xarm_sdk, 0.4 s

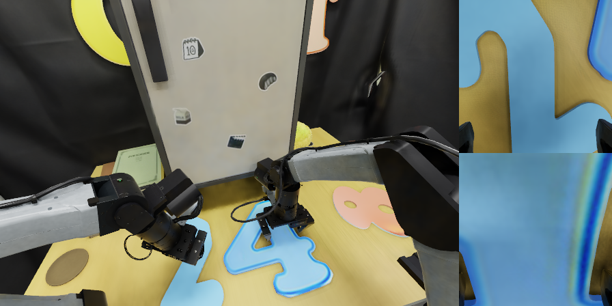R 289 -77 15, -1 -1 -100, 34 -94 1, 97. L 172 172 101, 29 -9 -95, -23 -97 3, 87. Camera -81 0 550, 82 14 -56, 12 -99 -7
right.set_servo_cartesian([289.3, -77.1, 15.2, 179.6, 1.0, 19.9])
right.set_gripper_position(843)
left.set_servo_cartesian([172.2, 171.6, 101.5, 178.4, -17.9, -12.5])
left.set_gripper_position(757)

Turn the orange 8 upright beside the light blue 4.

right.set_servo_cartesian([290.4, -76.5, 22.3, 179.6, 1.0, 19.9])
right.set_gripper_position(850)
left.set_servo_cartesian([172.1, 171.7, 101.3, 178.4, -17.9, -12.5])
left.set_gripper_position(764)
